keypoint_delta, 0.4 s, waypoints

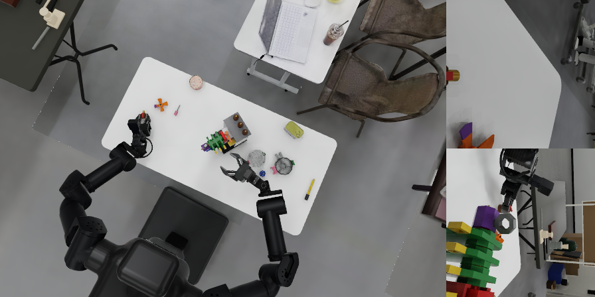R 17 1170 54, -77 29 57, 59 0 81, 68. L -432 1351 304, -6 50 86, 100 0 7, 33. Camera 1383, 0 100 10, 100 0 0

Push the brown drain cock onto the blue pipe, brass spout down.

R500500500497500496502500503 L501476495498495501519494507
